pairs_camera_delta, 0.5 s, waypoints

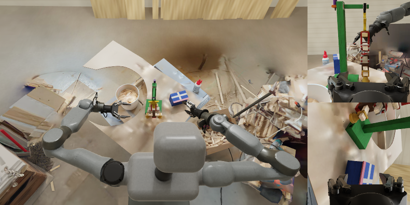R 211 26 1310, -50 -29 81, -35 -79 -50, 76. L -163 55 1277, 99 8 14, -1 89 -45, 88. Camera 1295, -1 -47 -88

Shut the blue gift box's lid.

R: position x=+18 y=-7 z=-45 rotation rx=+1.0 ry=+0.1 rz=+1.1 grip=+13 | L: position x=+0 y=+0 z=+0 rotation rx=+0.1 ry=+0.1 rz=+0.1 grip=+1
